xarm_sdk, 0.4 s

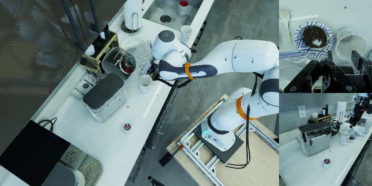R 461 117 193, 17 -1 -99, -24 97 -5, 44. Camera 49 576 1105, 35 -30 -89, -65 -76 0
arm.set_servo_cartesian([461.1, 117.2, 192.9, -177.0, 9.1, -165.8])
arm.set_gripper_position(423)

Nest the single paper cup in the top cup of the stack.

arm.set_servo_cartesian([450.9, 200.8, 157.9, -172.8, 7.2, -154.1])
arm.set_gripper_position(195)
